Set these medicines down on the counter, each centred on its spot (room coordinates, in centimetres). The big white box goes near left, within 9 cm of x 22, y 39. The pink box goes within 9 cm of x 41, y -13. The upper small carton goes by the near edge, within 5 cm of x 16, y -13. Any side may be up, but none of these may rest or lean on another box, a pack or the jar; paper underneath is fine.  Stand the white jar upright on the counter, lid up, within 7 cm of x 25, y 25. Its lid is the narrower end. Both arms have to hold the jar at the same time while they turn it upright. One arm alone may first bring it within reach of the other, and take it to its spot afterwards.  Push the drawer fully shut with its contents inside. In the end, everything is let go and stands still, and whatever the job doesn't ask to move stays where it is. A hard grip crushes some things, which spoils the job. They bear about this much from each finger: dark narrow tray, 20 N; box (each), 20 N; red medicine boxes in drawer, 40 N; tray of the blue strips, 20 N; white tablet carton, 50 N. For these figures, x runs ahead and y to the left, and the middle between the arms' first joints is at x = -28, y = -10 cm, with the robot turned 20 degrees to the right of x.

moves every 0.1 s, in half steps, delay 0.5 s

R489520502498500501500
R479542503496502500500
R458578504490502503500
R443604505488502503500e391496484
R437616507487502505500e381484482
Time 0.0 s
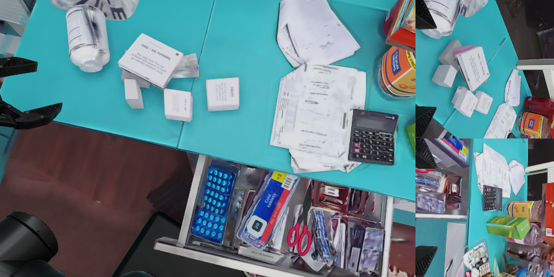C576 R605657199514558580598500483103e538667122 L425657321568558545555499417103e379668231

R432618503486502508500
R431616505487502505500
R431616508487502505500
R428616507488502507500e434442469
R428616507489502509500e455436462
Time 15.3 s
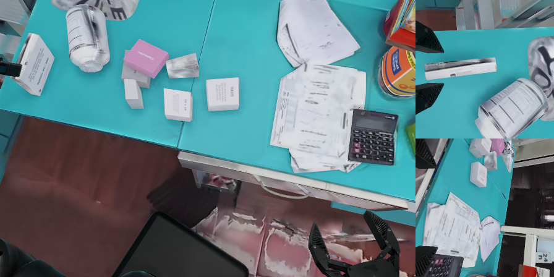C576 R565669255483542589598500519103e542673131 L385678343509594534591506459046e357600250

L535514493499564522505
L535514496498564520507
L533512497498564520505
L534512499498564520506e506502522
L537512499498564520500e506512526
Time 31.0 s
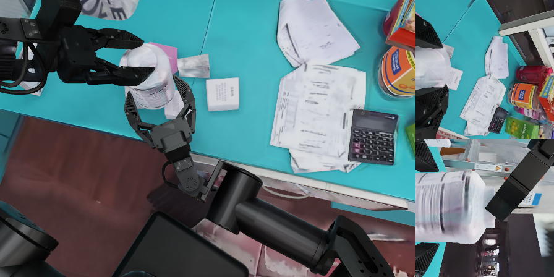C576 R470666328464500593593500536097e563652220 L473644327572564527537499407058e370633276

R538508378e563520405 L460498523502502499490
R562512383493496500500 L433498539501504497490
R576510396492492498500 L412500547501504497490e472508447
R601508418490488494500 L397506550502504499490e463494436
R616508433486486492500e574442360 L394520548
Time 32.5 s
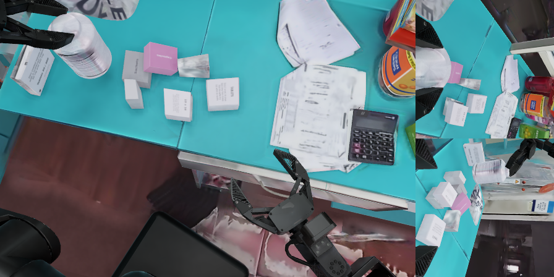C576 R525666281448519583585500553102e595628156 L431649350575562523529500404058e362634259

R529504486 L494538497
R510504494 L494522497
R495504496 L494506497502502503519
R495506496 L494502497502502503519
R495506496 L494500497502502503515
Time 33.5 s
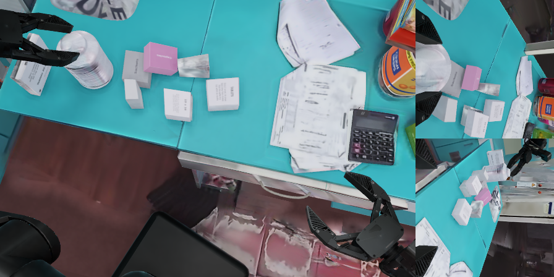C576 R557666268443531576580499561102e591617139 L427670352575563521528499404069e362639256

hold
hold
hold
hold
L522502501497502511500
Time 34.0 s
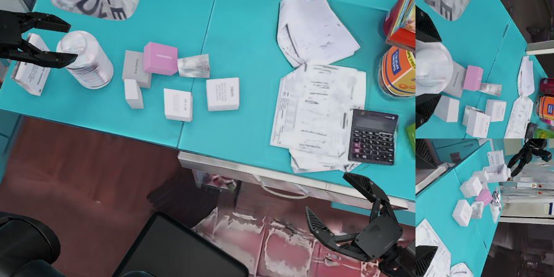C576 R556666268442531575579500561102e591617139 L426670352574563521528500404075e362638255

L546506503496504521500
L587508507494510538506
L613514508489514553506
L631508507490518559508
L629506511491518561506
L616512513492516558507
L609518516493514555505
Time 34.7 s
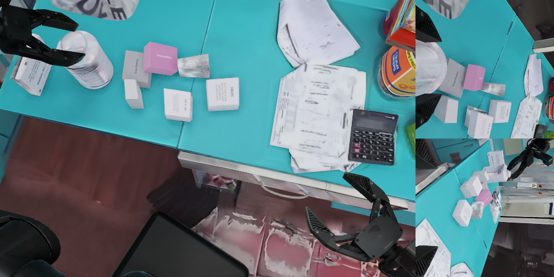C576 R556666268442531575579500561102e591617139 L432671353567572519527500404076e364631262

L581544508493512543500
L557562506497508530500
L521568500496502514500
L505562497
L496536500
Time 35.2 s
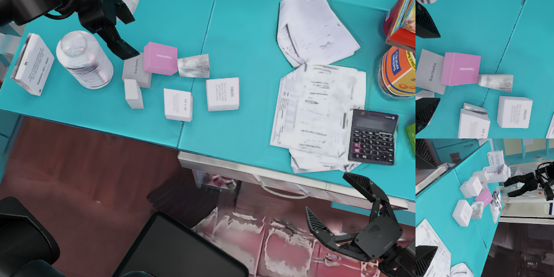C576 R556666268442531575579500561102e591617139 L462674355527596505515501401086e387599295

L496514500
hold
hold
hold
L498516501
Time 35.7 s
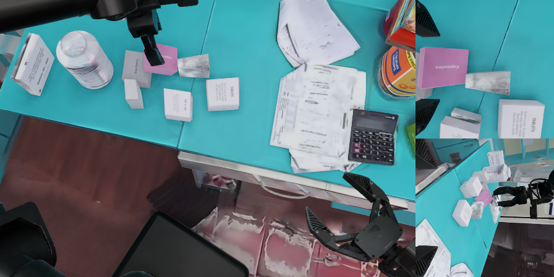C576 R556666268442531575579500561102e591617139 L472687356510599501510500401088e410595305

L499534503
L497552499
L496558498
L498550497
L498538497
L499518498501500502494
L501504497500500500494
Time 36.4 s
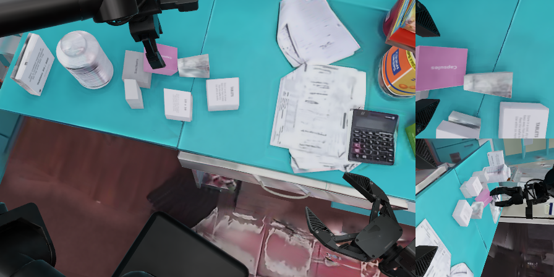C576 R556666268442531575579500561102e591617139 L472691356511599501510500401088e411597306

L502498499500500500488
L502500499500500500488
L500500500500500500488
L500500500500500500488
L500500500500500500492
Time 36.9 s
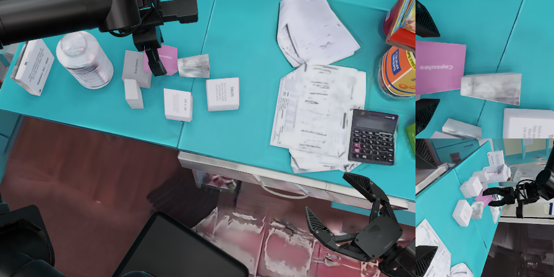C576 R556666268442531575579500561102e591617139 L472701356510599501511500401086e412601307

L499500498500500500494
L499500498500500500495
L500478500498500501495
L500456500498500501505
L503442505
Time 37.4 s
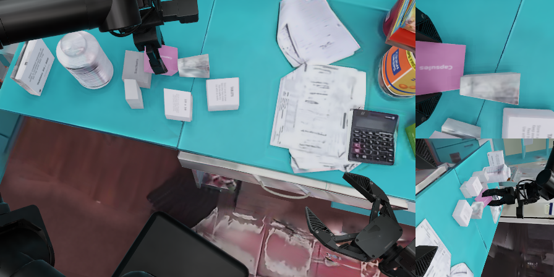C576 R556666268442531575579500561102e591617139 L472701356511599501511500401071e412601307

L503438505
L500460504
L500484504
hold
hold
hold
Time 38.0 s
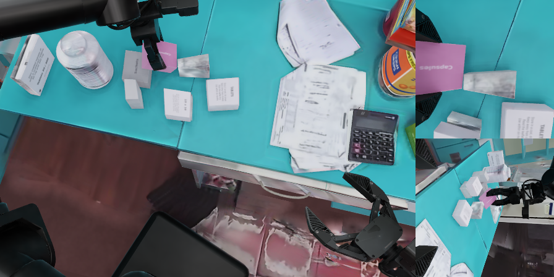C576 R556666268442531575579500561102e591617139 L472693356510599500511499401070e411598306

L498474501
L501450502
L527432510507492492500
L547426514509484483500
L588456520513472471500
L613490531516460463500
L624518523514458460500
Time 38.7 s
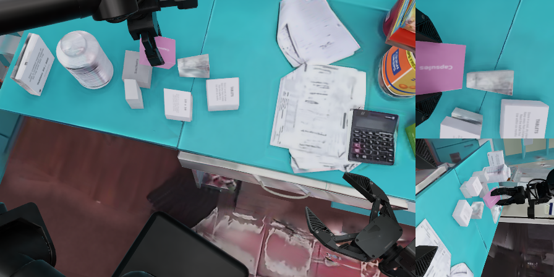C576 R556666268442531575579500561102e591617139 L472687356510600500511499401070e411596305

L623528525513456458500
L624532523513456458500
L618536524514456460500
L599552512509466467500
L582566501507474475500
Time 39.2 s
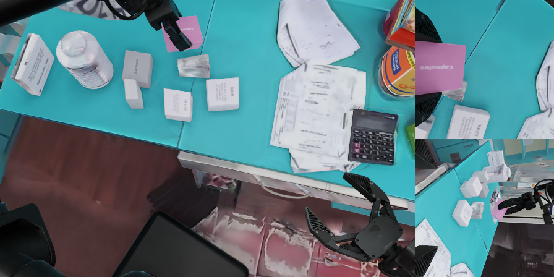C576 R556666268442531575579500561102e591617139 L492676361530594517535506406070e412597306

L551582496504484486500
L531594489499494494500
L510594494
L501590495
L500562496
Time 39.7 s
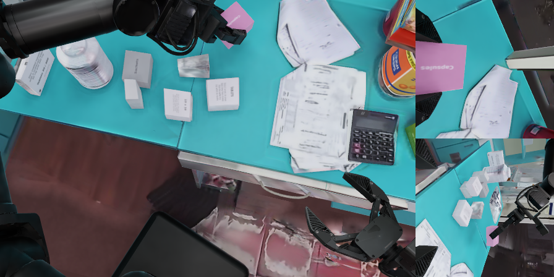C576 R556666268442531575579500561102e591617139 L521682370549575545568499427070e415613308

L500538496
L503514498501500497519
L503508498500500500519
L501504497500500500514
L502502499500500500505
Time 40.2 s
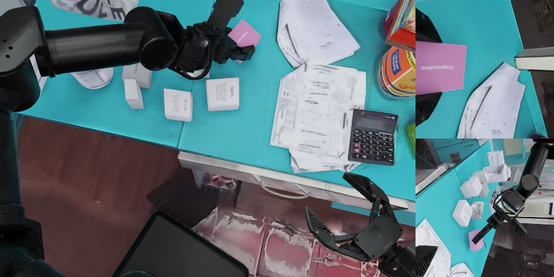C576 R556666268442531575579500561102e591617139 L526702370550572548572496431070e420623308

hold
hold
hold
L496480498498496501500
L491456496497494502500
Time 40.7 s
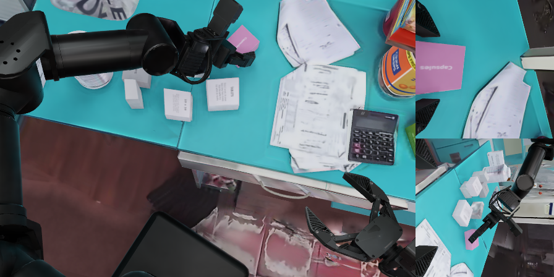C576 R556666268442531575579500561102e591617139 L527705369551572548572496431087e421625308

L461432485489472504500
L426424476480450509500
L414428464476442510508
L411430466474438511508
L414440464475442512510
L420444466477444511507
L439480475482456508506
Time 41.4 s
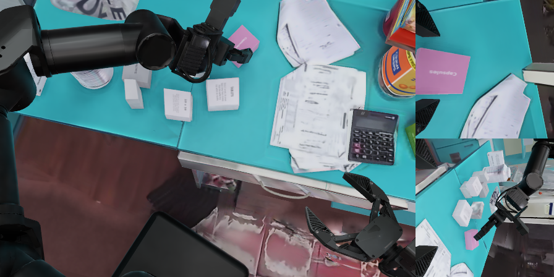C576 R556666268442531575579500561102e591617139 L520698366539577550582494444088e418622308

L459512485489470504500
L475542489494486501500
L489554493497496502500e503496501
L494536497e504490502
L499506503
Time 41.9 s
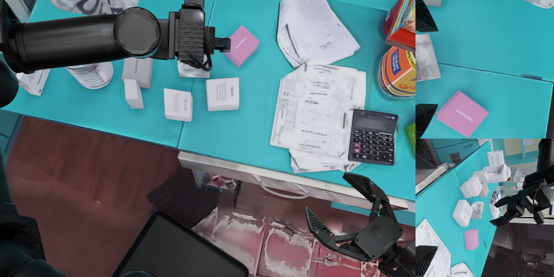C576 R556666268442531575579500561102e591617139 L497684357503591541600498495099e412618307

L505494504
L504496502
L503496501
L501498502
hold
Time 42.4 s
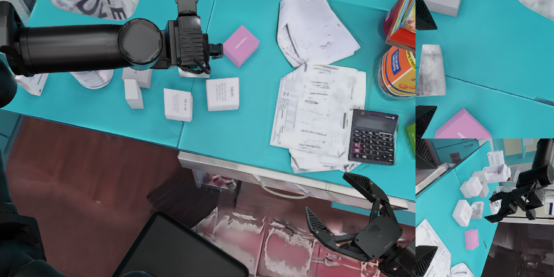C576 R556666268442531575579500561102e591617139 L492693355497593537600501505101e412618307

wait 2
L500516500
L501532502
L499548498
L498556497
L498548497
L498536497e508496502
L499518498500500500494e506488503
L498500501500500500494
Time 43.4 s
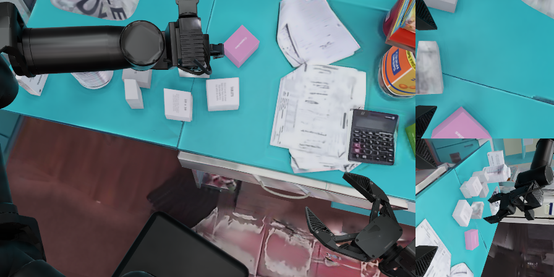C576 R556666268442531575579500561102e591617139 L493695356498593538600500505101e413618307

L501496502500500500488
L500498500500500500488
L499500498500500500488
L500500500500500500488
L500500500500500500490
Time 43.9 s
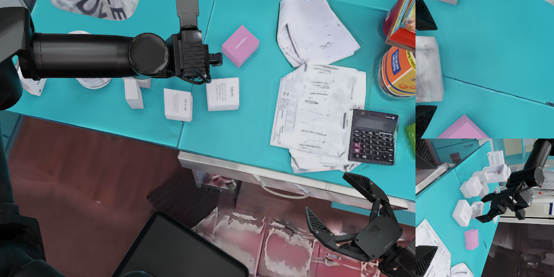C576 R556666268442531575579500561102e591617139 L492704355498593537600500506099e414620308

L500500500500500500494
hold
hold
hold
L496492500
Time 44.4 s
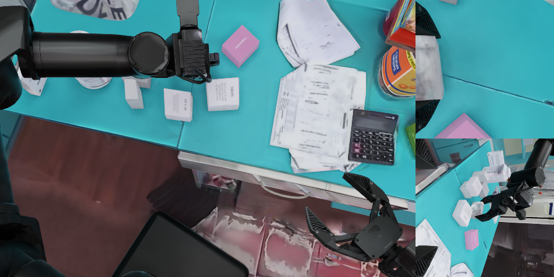C576 R556666268442531575579500561102e591617139 L493703355498593537600500505082e414619308

L493480500500498500500
L474482499500490500500
L462488499502484499500
L462500499500486500500
L470508497500490500500
L483512498e495488499
L494516497e503488501
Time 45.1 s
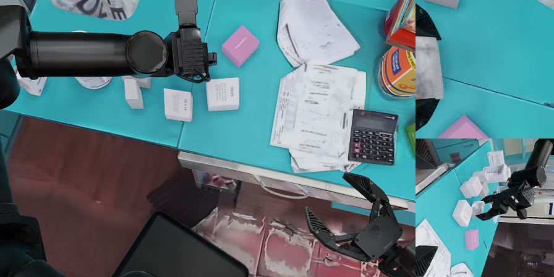C576 R556666268442531575579500561102e591617139 L491702355497593537600500507079e413619308

L501504502500502500519
L503502501500502500519
L501500502500500500515
L503498501500500500506
L503498501
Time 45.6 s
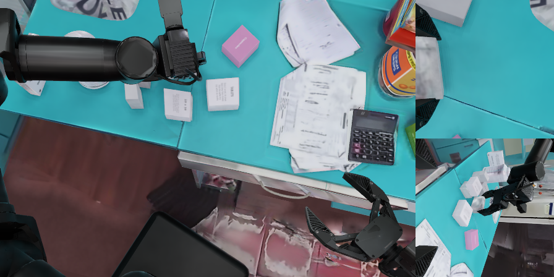C576 R556666268442531575579500561102e591617139 L484703354494593537599500516079e409618307

hold
hold
hold
L502476499
L501452497
